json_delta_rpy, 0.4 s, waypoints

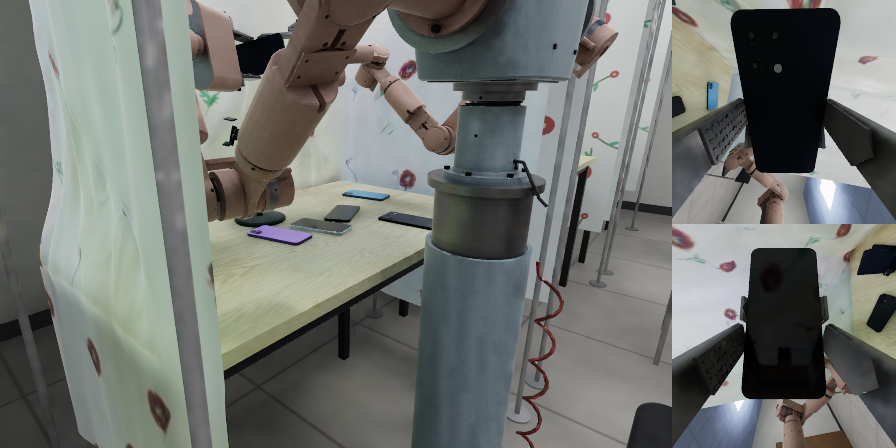R 490 40 393, 21 97 -7, -20 -3 -98, 72. L 515 72 387, 36 -93 -5, 19 2 98, 72. Camera -259 668 315, 63 -72 -30, -75 -66 0

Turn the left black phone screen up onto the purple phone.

{"right": {"position": {"x": -1.1, "y": -0.1, "z": -0.2}, "grip": 0.38}, "left": {"position": {"x": 0.0, "y": 2.0, "z": -0.4}, "grip": 1.00}}
